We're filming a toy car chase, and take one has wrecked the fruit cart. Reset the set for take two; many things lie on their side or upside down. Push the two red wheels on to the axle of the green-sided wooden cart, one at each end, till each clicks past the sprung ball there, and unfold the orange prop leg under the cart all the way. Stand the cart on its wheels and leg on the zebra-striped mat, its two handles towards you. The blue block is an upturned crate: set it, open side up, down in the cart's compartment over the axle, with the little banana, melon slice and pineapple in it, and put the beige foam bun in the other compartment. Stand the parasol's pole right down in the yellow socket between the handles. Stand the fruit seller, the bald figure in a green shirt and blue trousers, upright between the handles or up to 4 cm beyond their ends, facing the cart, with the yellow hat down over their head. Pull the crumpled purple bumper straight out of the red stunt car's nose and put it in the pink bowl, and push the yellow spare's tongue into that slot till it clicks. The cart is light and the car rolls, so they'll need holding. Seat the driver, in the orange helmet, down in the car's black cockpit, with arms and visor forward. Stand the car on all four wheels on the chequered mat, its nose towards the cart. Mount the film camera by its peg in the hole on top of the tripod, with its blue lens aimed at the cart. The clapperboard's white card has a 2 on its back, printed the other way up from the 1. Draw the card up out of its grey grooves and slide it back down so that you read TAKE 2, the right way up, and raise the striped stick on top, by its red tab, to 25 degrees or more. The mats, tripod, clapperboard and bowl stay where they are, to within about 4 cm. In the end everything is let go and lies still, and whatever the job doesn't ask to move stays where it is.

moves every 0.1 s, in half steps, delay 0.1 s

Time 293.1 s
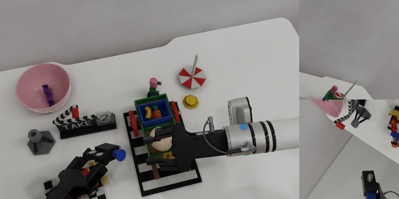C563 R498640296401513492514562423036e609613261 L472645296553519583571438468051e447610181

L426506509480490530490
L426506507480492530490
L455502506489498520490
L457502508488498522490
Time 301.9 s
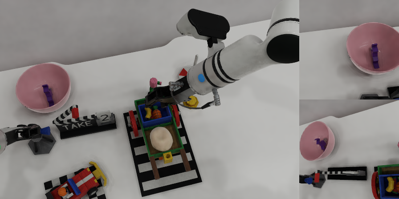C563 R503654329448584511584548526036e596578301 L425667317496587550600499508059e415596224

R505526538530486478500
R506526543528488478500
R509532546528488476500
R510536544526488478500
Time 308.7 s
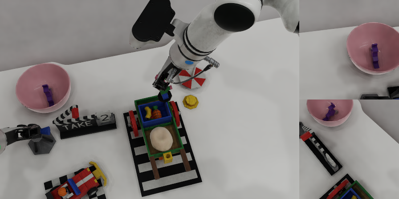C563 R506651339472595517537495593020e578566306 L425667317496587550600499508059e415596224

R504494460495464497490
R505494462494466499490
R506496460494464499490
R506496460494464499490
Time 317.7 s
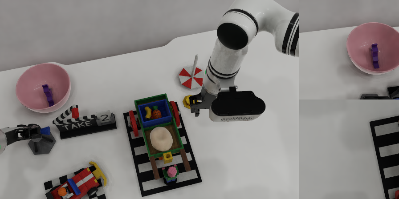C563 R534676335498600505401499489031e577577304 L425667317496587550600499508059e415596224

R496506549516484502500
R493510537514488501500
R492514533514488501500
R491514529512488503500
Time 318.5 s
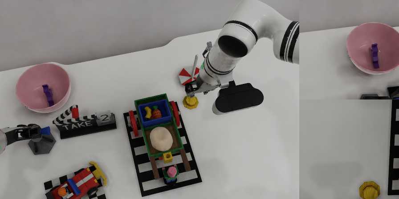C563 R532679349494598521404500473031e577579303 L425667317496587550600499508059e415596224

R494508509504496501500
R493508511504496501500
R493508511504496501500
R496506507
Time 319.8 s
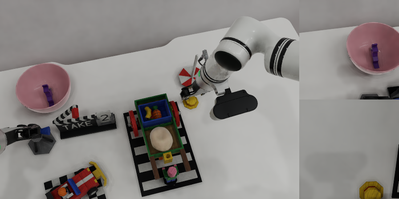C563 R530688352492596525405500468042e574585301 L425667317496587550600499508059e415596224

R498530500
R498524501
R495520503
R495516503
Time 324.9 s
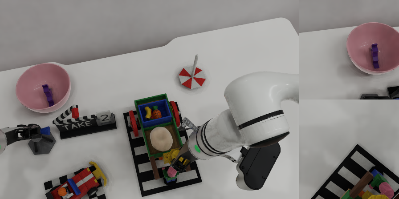C563 R516670302478597514444499417027e582573304 L425667317496587550600499508059e415596224

R494502484502494499490
R494502484500494498490
R495502486500494500490
R495504486
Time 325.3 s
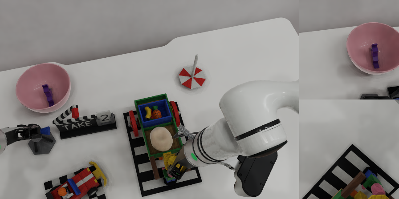C563 R514670298478597514447500415027e579574304 L425667317496587550600499508059e415596224

R495504486500494500490
R498502489
hold
hold
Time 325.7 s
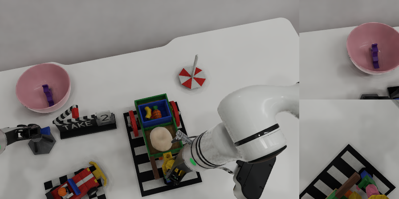C563 R513670296477597513450499414027e579574304 L425667317496587550600499508059e415596224

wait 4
R502506500
R502512500502496499490
R502510500
R500510500
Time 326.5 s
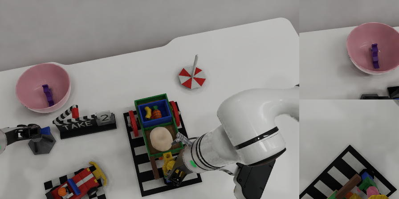C563 R513672296478597513451501413027e578575304 L425667317496587550600499508059e415596224

R500514502
R502512500
R502510500e510518494
R500512502e508522494
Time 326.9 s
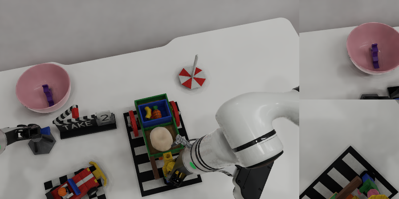C563 R513674296478597514452501412027e578576304 L425667317496587550600499508059e415596224

R500510500
R500510502
R500512502
R500510500
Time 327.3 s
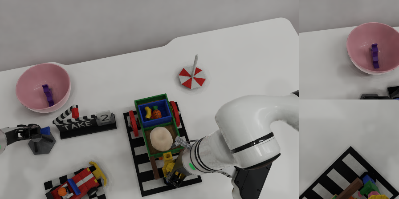C563 R513675296478597513451501413027e579579303 L425667317496587550600499508059e415596224

R500512500
R500514500
R502510500
R502504500e509514496
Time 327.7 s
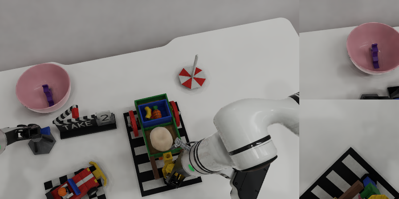C563 R513678296478597513451501413027e579580302 L425667317496587550600499508059e415596224

Re507512496
hold
hold
hold
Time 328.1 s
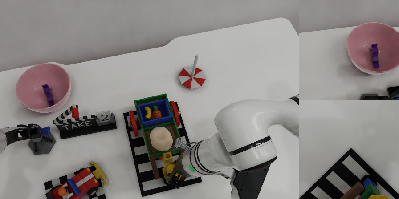C563 R514678296478597513452501413027e579582302 L425667317496587550600499508059e415596224

R500500502500502500514
R500500500500500500514
R500500500500500500512
hold
hold
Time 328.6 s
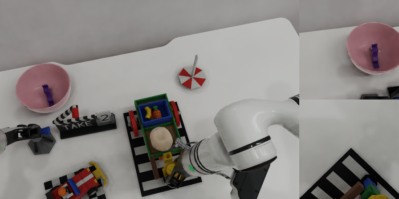C563 R514678296478597513451501413040e580581302 L425667317496587550600499508059e415596224

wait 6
R505476497
R510454492
R516440504501500502500
R521438513505500505500
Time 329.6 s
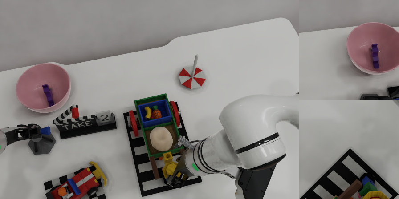C563 R515671295477596513451500413040e583578303 L425667317496587550600499508059e415596224

R524460543512504511500
R524486561513508515500
R529500567513510514500
R529502565513508514500
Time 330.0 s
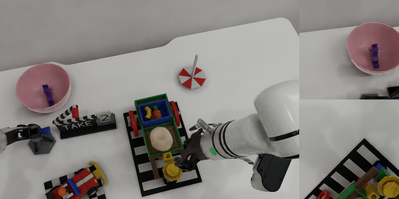C563 R519665307469592523447503416040e594575302 L425667317496587550600499508059e415596224

R529500565515508516500
R531500567515508516500
R529502565513508515500
R530502569513510515500
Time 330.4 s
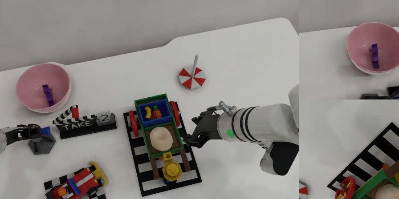C563 R524665319461586533442505418040e606577297 L425667317496587550600499508059e415596224

R530500571513510515500
R528498571514508518500e544504470
R528498571514508518500
R531502567513506515500
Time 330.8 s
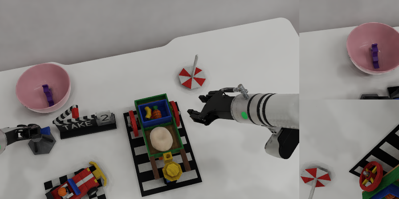C563 R528664333453576544437505423040e615579291 L425667317496587550600499508059e415596224

R530500569512508517500
R530500571512508517500
R527502568512508517500
R515500541508504510500
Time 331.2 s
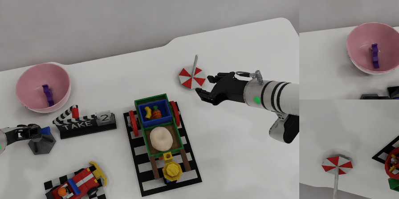C563 R534664348446566553432504426040e621583285 L425667317496587550600499508059e415596224

R513500532506504510500
R509496537507502512500
R519502542508504510500
R513500532506504508500
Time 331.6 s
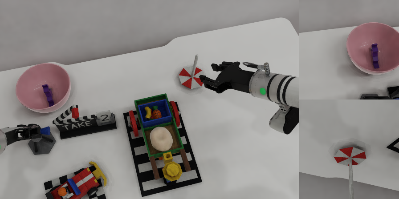C563 R537664357443557558430502429040e621588281 L425667317496587550600499508059e415596224

R508500525504502507500
R505500520502500507500
R506500516503502505500
R504500515
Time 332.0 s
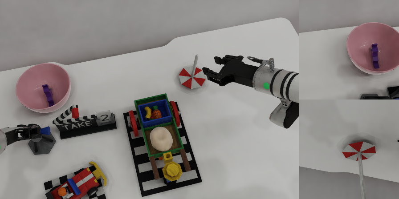C563 R539664361441554560429501430040e621591280 L425667317496587550600499508059e415596224

R503500513503500503500
R504500515503500505500
R503498513503500505500
R502500509
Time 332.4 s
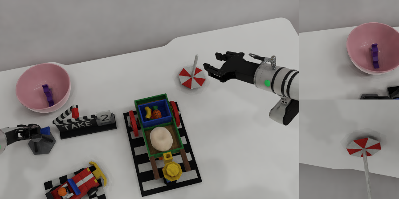C563 R540664364440551562428500430040e620592279 L425667317496587550600499508059e415596224

hold
hold
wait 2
R490514508500500500491
R481530518500500500491
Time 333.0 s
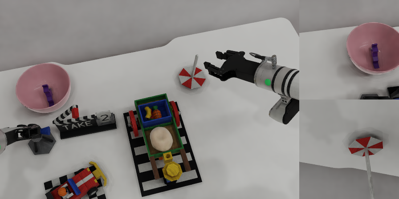C563 R540664365440550562428501430038e618593279 L425667317496587550600499508059e415596224

R474538522500500500494
R474536521
R480528516
R482520514
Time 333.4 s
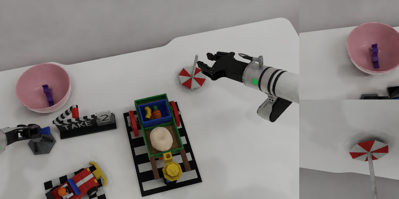C563 R536671369440550563428501431031e611598282 L425667317496587550600499508059e415596224

R485516513
R485512511
R487510509
R493506504
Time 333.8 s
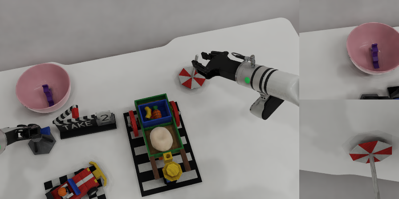C563 R533673372440550562428501431031e606599284 L425667317496587550600499508059e415596224

R493506504
R492508506
R488508507
R490506506
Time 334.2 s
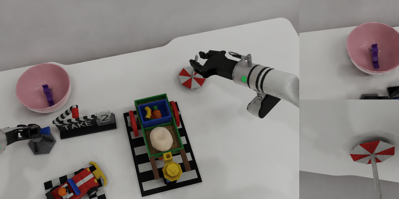C563 R531675373440550562428501430031e603600285 L425667317496587550600499508059e415596224

R493504502
hold
hold
hold
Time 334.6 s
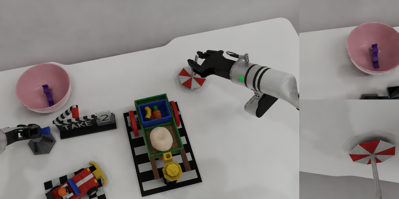C563 R531675374440550562428501430031e601600286 L425667317496587550600499508059e415596224

hold
R500500500500500502469
R500500500500500502469
R500500500500500500481
R500500500500500500493
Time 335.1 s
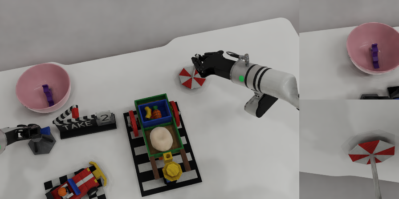C563 R531675374440550562428500430008e601600286 L425667317496587550600499508059e415596224

R500500500500500500493
R500500500500500500493
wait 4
R500474500 L508496500504500499471
R500450500 L515492499509500496471
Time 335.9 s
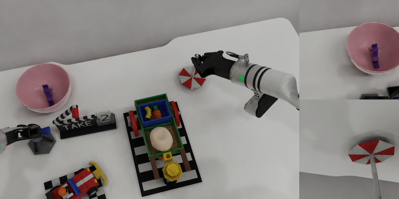C563 R530675374440550562428500430008e602600286 L425667317496586550600499508054e415596223

R497440497495502511493 L525488500514500493482
R490446491487504519493 L529486499518500492500
R484460488481504526493 L537484499521500489500
R480470489481502528493 L538482497522500487500
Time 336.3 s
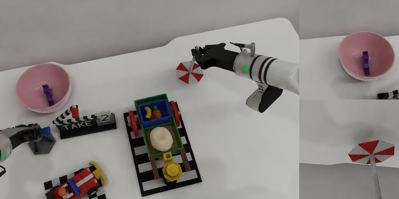C563 R528664373436548560427488433008e608594288 L430664317500580559600494508031e417599216

R480478489480502530493 L540480497524500487500
R482478489478502530493 L538480497523500489500
R480478489477502527493 L540482497522500487500
R480476489477502527493 L542482496522500487500
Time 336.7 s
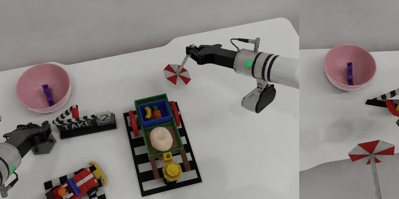C563 R524659370427542554432461438008e607591290 L438660317507569572599485505031e422604205

R481478487477502527493 L542482496522502487500
R481480485477504527493 L542482496522502487500e521506458
R480482483476504529493 L540482495522500485500
R479482478476506529493 L542482496522502485500
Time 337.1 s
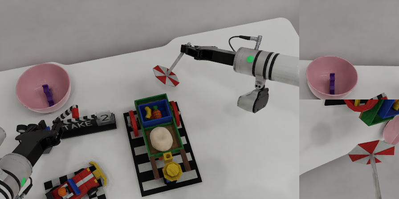C563 R519654366420534549443434451008e606591291 L448655317514554583597474500031e427606196

R483486477477506527493 L540482497520502486500
R481484475476504531493 L538482497520502486500
R481484477476504531493 L538482495522502485500
R483486477474504529493 L536484494520502486500
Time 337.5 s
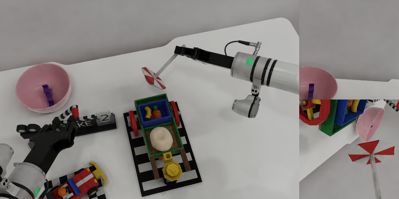C563 R515650362415525547457416466008e605594289 L456651316521538590593465493031e429605191

R483484475475504527493 L536484494520502486500
R483486475475504527493 L538480497522502487500
R481486475473504528493 L538482497522504487500
R481484475474506529493 L539480499522504487500
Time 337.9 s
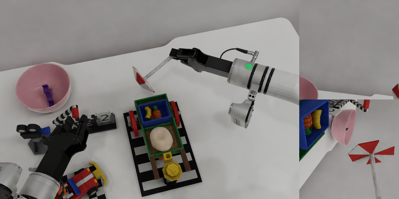C563 R512647358413517545472406482008e605596288 L463647316525524594590458487031e428605191

R483484475474506529493 L540480497522506487500
R479482474472506530493 L542478498522506487500
R480482479474506529493 L541480500521506489500
R481482477474504529493 L541480500520506486500
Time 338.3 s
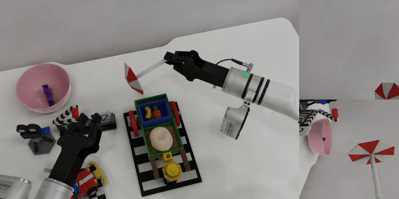C563 R508644352412507547494400504008e604601284 L472643315530505595584452476031e429608196

R481482477474504529493 L542478498520506486500
R481482475474504529493e496526472 L542478498522506487500
R482482471473506528493e500528467 L542480498522506487500
R484484471473506528493 L542480498520506486500
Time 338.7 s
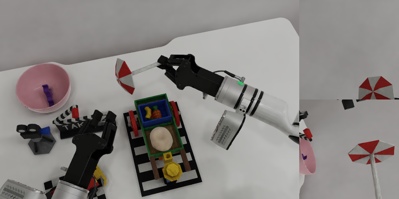C563 R504641347413499549514404522008e603605280 L479638315533488593578448465031e434612202

R485486468472506530493 L537482499517506488500
R485488468474508529493 L531484499515506491500
R485488468474508529493 L523490499512504495500
R488488472477506525493 L519492498507502496500
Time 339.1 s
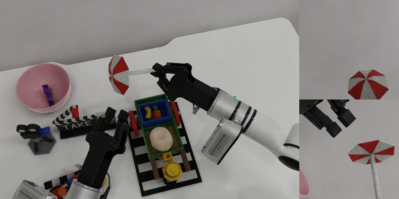C563 R501639341416492553532413537008e603609274 L485636314535477591574447458031e438616207

R493490480483504519493 L513496499505502497500
R494492484486502515493 L506496499
R494494484488502514493
R494494484491502512493
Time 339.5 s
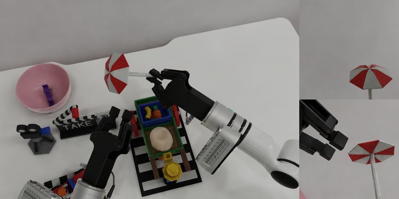C563 R499637337418488557543422546008e601613270 L486635314535474590573447456031e440617209

R495494486491502512493
R498496491494502509493
R496498491492500508493
R495496488491500510493
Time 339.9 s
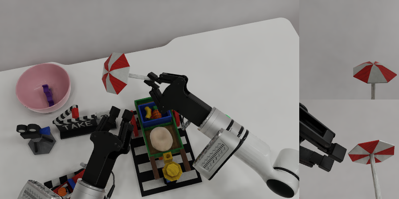C563 R498636335420486558549429550008e600614267 L486635314536473590573447456031e440617209

R495496488494502509493
R498498493
hold
hold
